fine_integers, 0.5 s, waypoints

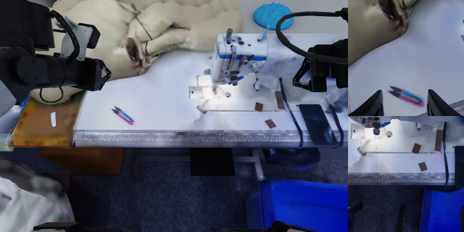R 275 -270 317, 45 2 -89, 2 -100 -1, 98. L 381 196 222, 67 -21 -71, -27 -96 3, 43. Camera 48 2 571, 51 1 -86, 1 -100 0
27483,-26957,31700,-30398,-286,-7255,9820,38132,19607,22187,27682,-3596,11276,4338

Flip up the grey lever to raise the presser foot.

27484,-26957,31701,-30398,-286,-7256,9820,42538,15015,18223,25839,-5358,12367,2432
